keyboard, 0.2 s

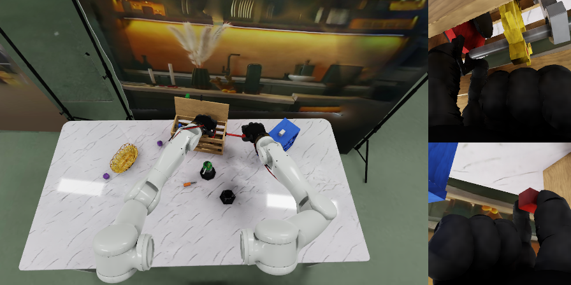R 159 1160 702, -63 76 12, -19 0 -98, 16, tips 4 -132 190, 6 -170 191, 10 -130 121, 20 -128 110, 29 -125 98. L -2 1161 731, 40 91 -9, 5 8 100, 26, tips -41 138 183, -40 184 183, -16 137 116, -2 136 108, 9 134 100. Camera 1298, 0 87 50, 100 0 0

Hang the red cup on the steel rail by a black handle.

R> x16 L> a1 s1 k1 j1 x26
